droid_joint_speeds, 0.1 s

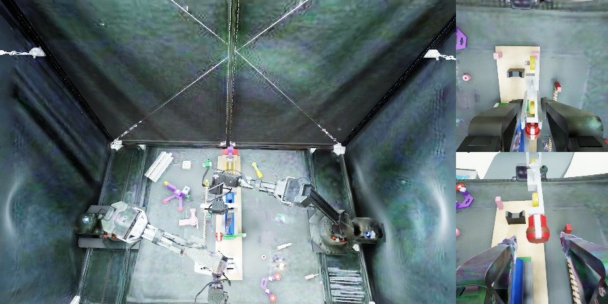R joints -19 41 -25 57 97 -116, -18 33 144, -88 -4 -48, -3 100 -1, 48. L joints -21 22 -22 1 89 67, -152 31 186, 1 -2 -100, -2 100 -2, 21. Camera -208 17 1216, 45 -1 -89, 2 -100 2

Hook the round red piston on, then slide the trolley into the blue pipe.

[-0.03, -0.01, -0.02, -0.01, 0.04, 0.00, 0.20, 0.00, 0.00, 0.00, 0.00, 0.00, 0.00, 1.00]
